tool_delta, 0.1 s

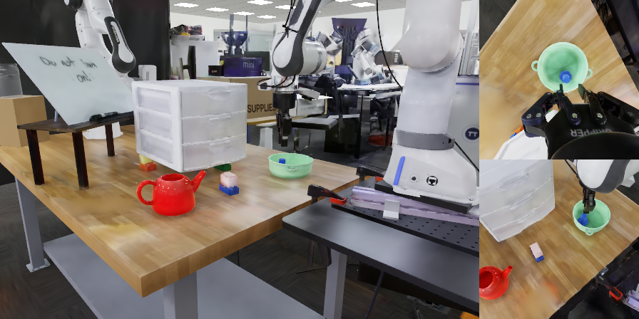R 146 249 1123, 0 100 -1, 7 -1 -100, 42. Camera 367, 0 27 96, 100 0 0

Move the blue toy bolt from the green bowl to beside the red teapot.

R501499515500500500501
